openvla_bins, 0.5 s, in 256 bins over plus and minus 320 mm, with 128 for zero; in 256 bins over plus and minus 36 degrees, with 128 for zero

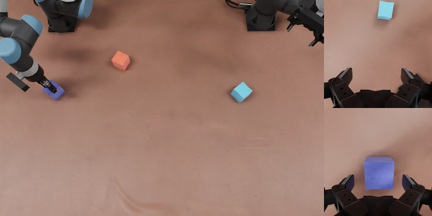R -515 -100 1064, 2 34 94, -80 -56 22, 85. L 504 -260 861, 1 33 94, -72 -65 24, 85. Camera 1047, -2 -33 -94

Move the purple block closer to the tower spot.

128 128 129 128 128 128 255 128 128 128 128 128 128 255
